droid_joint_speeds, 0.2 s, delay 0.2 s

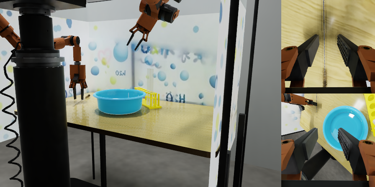R joints 165 -102 -71 -37 11 122 -14, 530 -56 326, -24 47 -85, 41 -75 -53, 39. L joints 52 103 67 66 24 -99 -8, 477 277 31, -1 1 -100, -39 92 1, 35. Camera -532 -668 308, 87 46 -19, 47 -88 0

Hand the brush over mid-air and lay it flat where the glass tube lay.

[0.00, 0.00, 0.00, 0.00, 0.00, 0.00, 0.00, 0.44, -0.11, -0.13, 0.30, 0.18, -0.23, -0.40, -0.13, 0.51]
